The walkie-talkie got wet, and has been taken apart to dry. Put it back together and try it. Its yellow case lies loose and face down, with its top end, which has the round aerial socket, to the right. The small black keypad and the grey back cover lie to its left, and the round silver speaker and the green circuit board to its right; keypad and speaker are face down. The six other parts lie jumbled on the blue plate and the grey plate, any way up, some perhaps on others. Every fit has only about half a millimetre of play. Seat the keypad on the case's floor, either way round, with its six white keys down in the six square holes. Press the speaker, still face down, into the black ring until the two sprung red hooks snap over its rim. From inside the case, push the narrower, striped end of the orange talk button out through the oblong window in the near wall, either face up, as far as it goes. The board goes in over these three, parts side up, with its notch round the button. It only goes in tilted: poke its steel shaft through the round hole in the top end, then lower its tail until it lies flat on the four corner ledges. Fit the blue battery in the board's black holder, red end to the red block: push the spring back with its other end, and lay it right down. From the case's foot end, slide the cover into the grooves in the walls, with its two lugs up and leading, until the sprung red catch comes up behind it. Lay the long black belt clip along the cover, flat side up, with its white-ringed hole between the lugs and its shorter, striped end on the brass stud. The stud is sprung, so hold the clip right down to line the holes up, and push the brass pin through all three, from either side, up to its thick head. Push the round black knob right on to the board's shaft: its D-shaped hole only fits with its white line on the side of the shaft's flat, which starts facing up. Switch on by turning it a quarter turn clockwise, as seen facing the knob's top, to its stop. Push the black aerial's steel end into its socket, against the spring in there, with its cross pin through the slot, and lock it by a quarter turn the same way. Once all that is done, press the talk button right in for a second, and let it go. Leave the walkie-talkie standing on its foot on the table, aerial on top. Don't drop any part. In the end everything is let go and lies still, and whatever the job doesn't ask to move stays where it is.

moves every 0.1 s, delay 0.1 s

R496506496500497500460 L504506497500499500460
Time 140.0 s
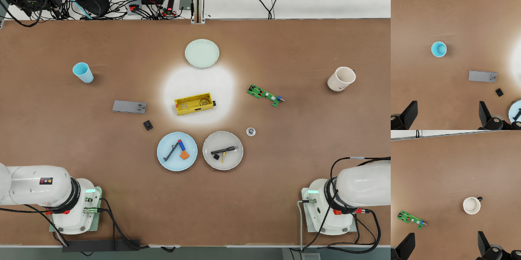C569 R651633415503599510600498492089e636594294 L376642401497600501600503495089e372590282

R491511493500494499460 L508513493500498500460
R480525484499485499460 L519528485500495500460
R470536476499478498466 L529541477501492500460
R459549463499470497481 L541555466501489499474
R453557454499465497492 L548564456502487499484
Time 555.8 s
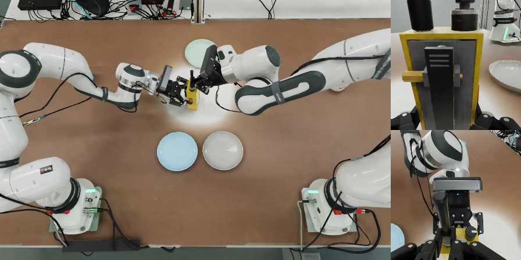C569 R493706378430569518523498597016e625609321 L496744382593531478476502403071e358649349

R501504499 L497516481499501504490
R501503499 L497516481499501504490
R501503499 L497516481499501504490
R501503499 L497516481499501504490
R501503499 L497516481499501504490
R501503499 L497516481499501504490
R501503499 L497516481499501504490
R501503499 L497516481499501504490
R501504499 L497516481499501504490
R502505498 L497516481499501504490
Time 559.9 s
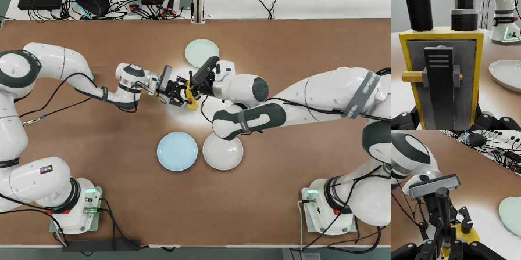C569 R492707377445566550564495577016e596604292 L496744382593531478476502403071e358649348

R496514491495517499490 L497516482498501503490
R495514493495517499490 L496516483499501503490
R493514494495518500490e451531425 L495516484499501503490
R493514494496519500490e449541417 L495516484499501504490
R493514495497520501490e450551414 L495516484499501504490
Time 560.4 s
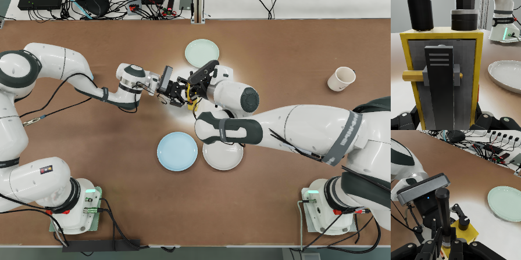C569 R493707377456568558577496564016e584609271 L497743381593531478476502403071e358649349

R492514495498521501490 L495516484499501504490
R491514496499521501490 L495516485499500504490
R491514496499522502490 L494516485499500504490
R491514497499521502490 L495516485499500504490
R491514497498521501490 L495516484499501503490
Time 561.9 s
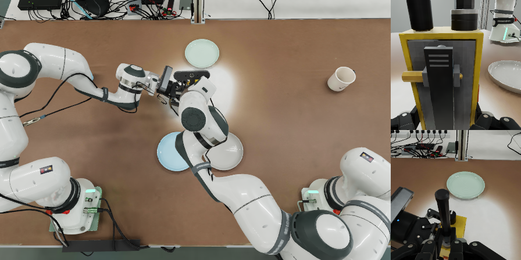C569 R492707377501567574600498500016e563653234 L497744381593531478476501403071e358649349

R495514500498517501490 L496515484499501503490
R495514500498515501490 L496515484499501503490
R495514501498515501490e490509518 L496515484499501503490
R495514501498515501490e490507519 L496515484499501503490
R495514501498515502490 L496515484499501503490
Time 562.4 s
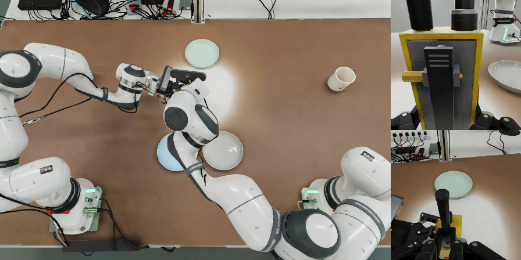C569 R492707377515567573598498482016e560658238 L497744381593531478476501403071e358649349

R495514501498515502490 L496515484499501503490
R495514501498515502490 L496515484499501503490
R495514502499515501490 L496515484499501503490
R495514502499515501490 L496515484499501503490
R495514502499515501490e490506526 L496515484499501503490
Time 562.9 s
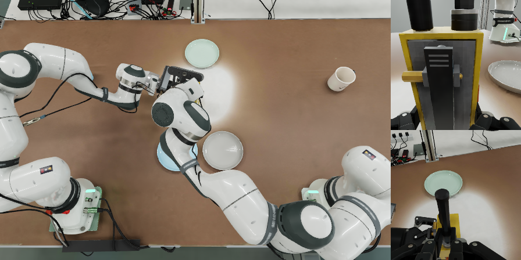C569 R492707377524568569595499468016e558659242 L497744381593531478476501403071e358649349

R500500500500500500490 L496515484499501503490
R500500500500500500490 L496515484499501503490
R501500499 L496515484499501503490
L496515484499501503490
L496515484499501503490
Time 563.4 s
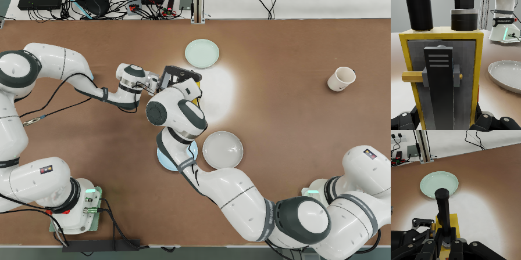C569 R492707377527568569594498466016e557659244 L497744381593531478476501403071e358649349

R500500498500500501537 L496515484499501503490
R499501497500500501537 L496515484499501503490
R499501497500500501537 L496515484499501503490
R498502496499500502528 L496515484499501504490
R496502494499500502516 L496515484499501504490
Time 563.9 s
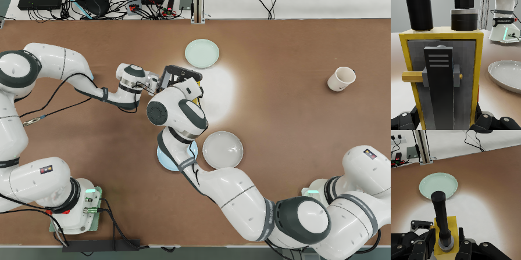C569 R494707378527567569594497466051e557659244 L497744381593531478476501403071e358649349

R494502493 L496515484499501504490
R492499490 L496515484499501504490
R491497487 L496515484499501504490
R489490481 L496515484499501504490
R488484476 L496515484499501504490
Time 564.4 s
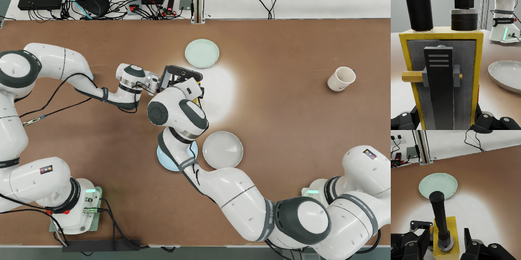C569 R493707378527567569594497466053e558659243 L497744381593531478476501403071e358649349

R486476468 L496514485499501503490
R485470462498502502500 L496513486499501503490
R484469459497502502500 L497512487499501503490
R484469460497502502500 L497511488
R485474466496502502500 L497510489
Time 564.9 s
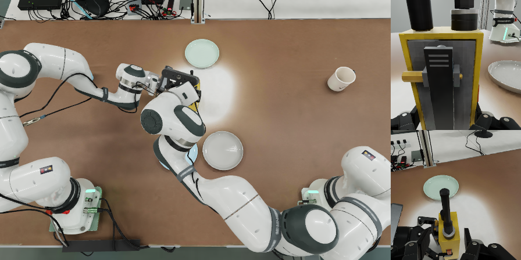C569 R489697368526566571594498467053e560657239 L497744381593531478476501403071e358649349

R488480472497502502500e505481499 L497509490499501502490
R491487481497502502500 L498508491
R493494486497502502500 L498507492
R494498488496502502500 L498506494
R494500489497502502500 L499505495500500501490
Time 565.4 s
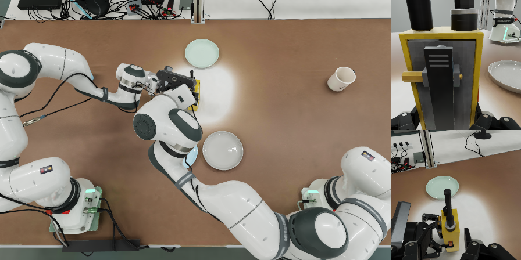C569 R488692364526566571594498467053e561653238 L497744381593530478476501403071e358649349

R494500489497501502500 L499504496
R494500490497501502500 L499503497
R494500490497501501500 L499502498
R496500493 L500501499
R497499496 L500500500
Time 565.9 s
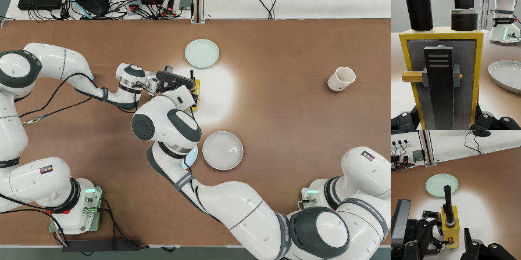C569 R487692361526568569594498466053e561652238 L497744381593530478476501403071e358649349

L500499501
R500501502
R501502503
R500502503
R500501503
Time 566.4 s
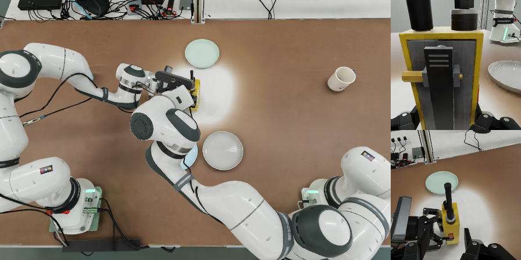C569 R486692361526569568594498466053e562651238 L497744381593530478476501403071e358649349

R499500502
hold
hold
hold
hold
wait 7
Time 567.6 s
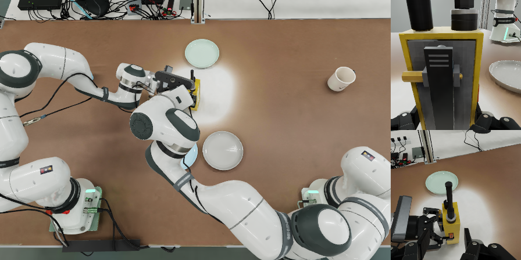C569 R486693361526568568594498466053e561651239 L497744382593531478476501403071e358649349

hold
hold
R500498501
R500498501
R500498500 L499499499
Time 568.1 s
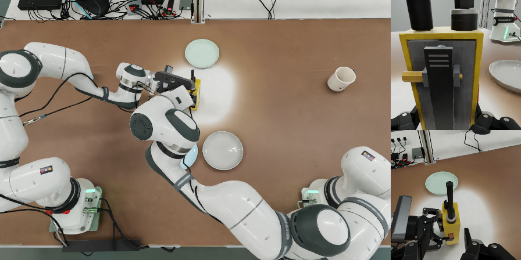C569 R486692361526568568594498466053e561652238 L497744382592532478476501403071e359649348

L500499498
L500499498
L500499498
L500499498
L500499499500500499518
L500500499500500500518
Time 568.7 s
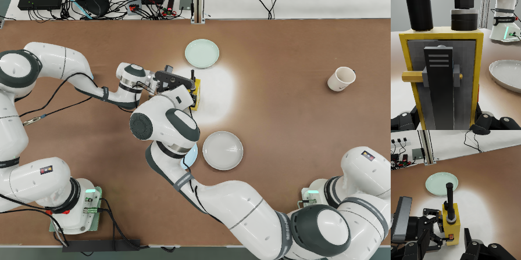C569 R486692361526568568594498466053e561652239 L497744382592532478476501403071e359648348

L500500500500500500518
L500500499500500500514
L500497499
L500494498500500502500
L500491498
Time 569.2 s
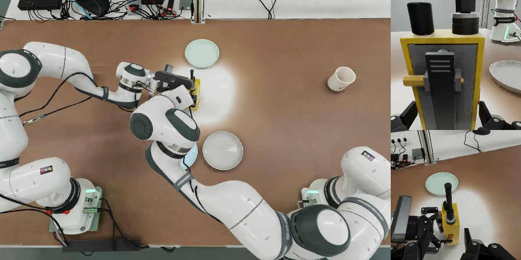C569 R486692361526568568594498466053e561652239 L497742382592532478476501403089e359647348

L499489498500500503500
L499489498500500504500
L498490498500499504500
L499491498500499504500
L499491498501499504500
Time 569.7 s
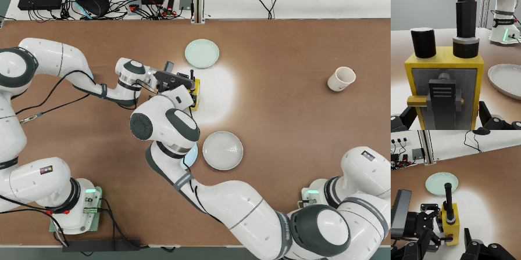C569 R486692361526568568594498466053e561652238 L498737382591535477476500403089e360642347

L499495499501499503500
hold
L499502501
L499504501
L500504502
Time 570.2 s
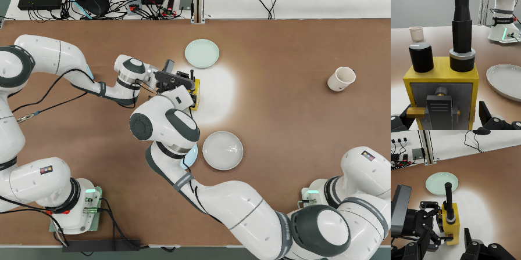C569 R486692361526568568594498466053e561652238 L497735381590537478476500403089e360639345

L500503501
L500502501
L501502501
hold
hold
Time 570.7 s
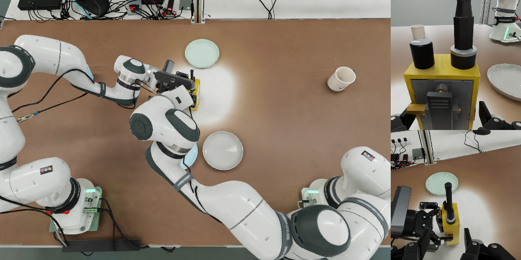C569 R486692361526568568594498466053e561652238 L497736381590538478477500403089e360639345

L501501501500500499460
L501501501500500499460
L501501501500500499460
L501501500500500500460
L501501500500500500460
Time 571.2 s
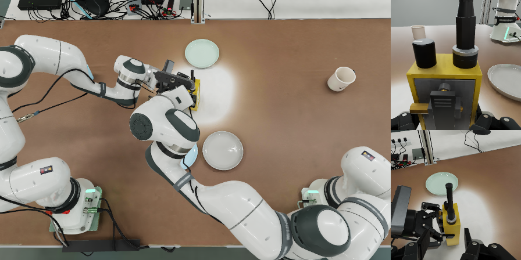C569 R486692361526568568594498466053e561652238 L497736382590538479477500403071e360639345

L501501500500500500460
L501501500500500500460
hold
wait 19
L499500501500500500518
L499499500500500500518
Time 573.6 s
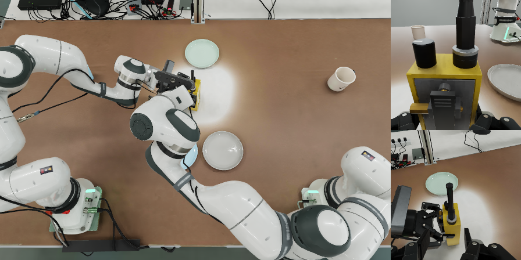C569 R486692361526568568594498466053e561652238 L497735381590538479477500403071e361639345

L499499500500500500518
L499499500500500500514
L497496503
L495494504
L494493505
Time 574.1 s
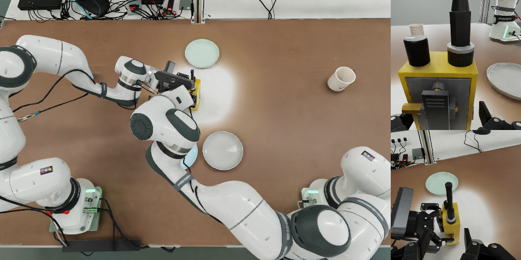C569 R486692361526568568594498466053e561652238 L498737381590538478476500403089e361639345

L492492505
L491492505
L490491504
L490490504
L489490503
L486488503
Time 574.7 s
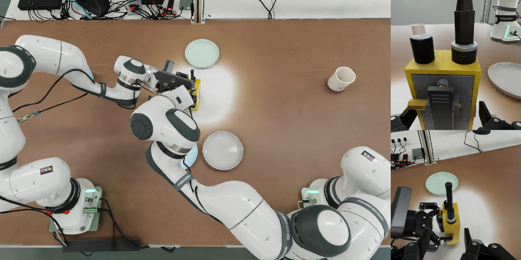C569 R486692361526568568594498466053e561652238 L497737382590538479477500403089e360639345

L483486503
L473482504
L463477504
L454473504
L447472502
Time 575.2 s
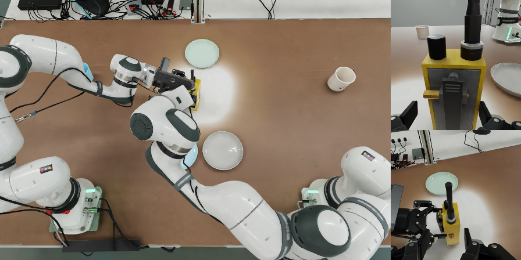C569 R486692361526568568594498466053e561652238 L491734386591536481479500402089e357637344

L451476498500503501500
L458480494500504502500
L472486490500504503500
L482490487500504503500
L489492486500504503500
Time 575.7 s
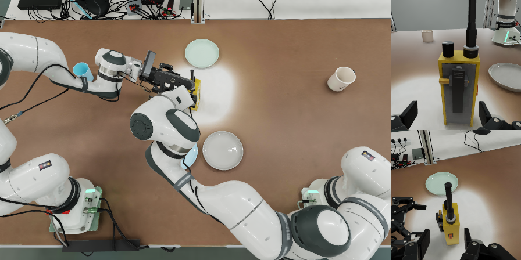C569 R486692361526568568594498466053e561652238 L479729390592535481480501402089e350632340

L491493487500504503500
L491493488500503503500
L490493490500503503500
L490493491499502502500
L491494494
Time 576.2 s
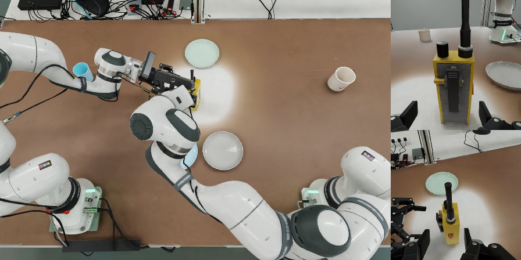C569 R486692361526568568594498466053e561652238 L478728387591537479477501403089e350630339

L494496497
L498498499
hold
L503500501
L503501501
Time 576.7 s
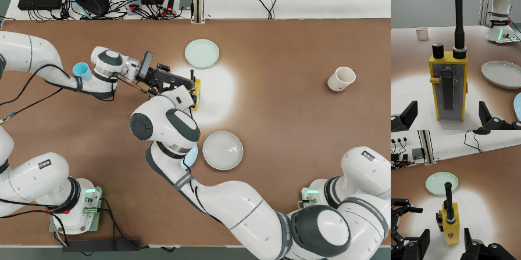C569 R486692361526568568594498466053e561652238 L476727386590538478477500403089e349628337

L503501502
L503501502
L503501502
L503501502
L503501502
L503501502
L503501502
L502501502
L502501503
L501501503
L501501503
L501501503
L501501502
hold
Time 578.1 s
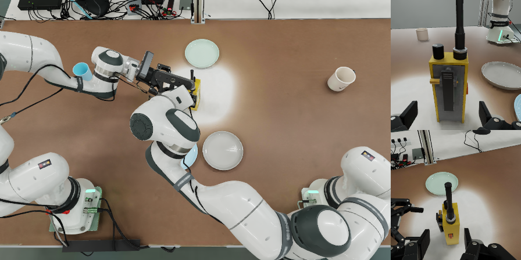C569 R486692361526568568594498466053e561652238 L477727386590537478477500403089e349628337

hold
hold
hold
hold
hold
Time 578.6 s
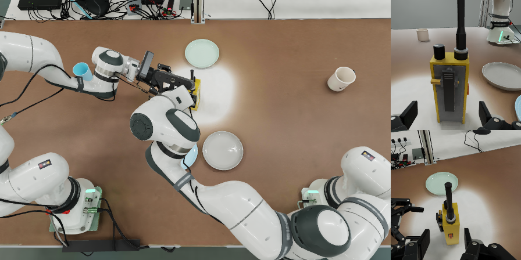C569 R486692361526568568594498466053e561652238 L477727386591537479477500403089e349629337

hold
hold
hold
hold
hold
